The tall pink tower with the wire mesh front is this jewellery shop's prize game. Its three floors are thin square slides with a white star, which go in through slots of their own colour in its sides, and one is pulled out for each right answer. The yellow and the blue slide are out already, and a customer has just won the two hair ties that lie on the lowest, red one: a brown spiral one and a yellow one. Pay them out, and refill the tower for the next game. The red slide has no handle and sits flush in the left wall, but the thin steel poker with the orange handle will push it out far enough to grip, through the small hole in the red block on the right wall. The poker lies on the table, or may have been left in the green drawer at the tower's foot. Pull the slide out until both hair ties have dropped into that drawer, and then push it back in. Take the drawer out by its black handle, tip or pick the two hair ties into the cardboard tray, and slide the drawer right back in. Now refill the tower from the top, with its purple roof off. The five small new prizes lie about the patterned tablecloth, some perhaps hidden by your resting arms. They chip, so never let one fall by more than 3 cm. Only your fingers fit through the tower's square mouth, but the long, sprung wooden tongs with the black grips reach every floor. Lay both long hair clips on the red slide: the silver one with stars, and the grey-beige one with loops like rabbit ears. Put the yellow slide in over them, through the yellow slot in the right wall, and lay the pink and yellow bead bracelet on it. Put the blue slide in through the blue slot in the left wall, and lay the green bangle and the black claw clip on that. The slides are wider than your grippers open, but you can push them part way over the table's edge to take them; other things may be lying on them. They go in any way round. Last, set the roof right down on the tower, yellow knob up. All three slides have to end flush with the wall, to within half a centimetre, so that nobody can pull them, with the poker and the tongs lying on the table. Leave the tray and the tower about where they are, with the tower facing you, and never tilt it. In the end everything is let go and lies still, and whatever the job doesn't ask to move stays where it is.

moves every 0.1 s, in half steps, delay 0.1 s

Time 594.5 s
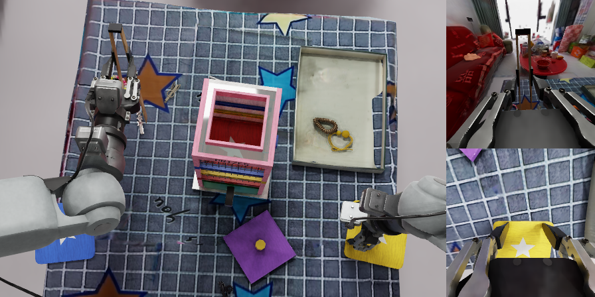C575 R573792284484599505522498598070e638666228 L454726357504533594600501496033e374664263

R524504500
R517504500
R514504500
R514504500
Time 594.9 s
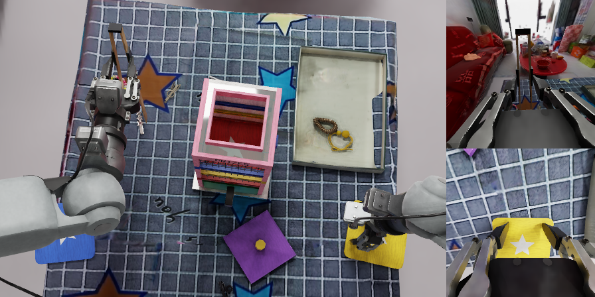C575 R574792284484599505522498598070e638666227 L454726357504533594600501496033e374664263

R514504500
R512504499
R512504499
R510504500
R510504500
R510504500
R509504499
R509504499
R509504499
R509504499
R509504499
R509504499
R509504499
R503492501 L500512500
R497482499500500500500 L500524500
